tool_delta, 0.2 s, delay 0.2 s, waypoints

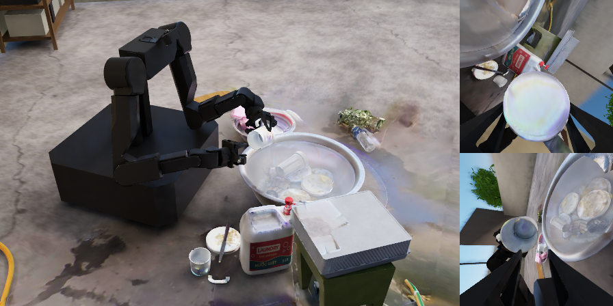R 58 989 1469, 77 18 61, -2 97 -26, 44. L 136 974 1555, 20 37 -91, 57 -80 -20, 82. Camera 1331, 0 56 83, 100 0 0

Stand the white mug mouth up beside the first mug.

R503504518499499499500 L502499499501501501459
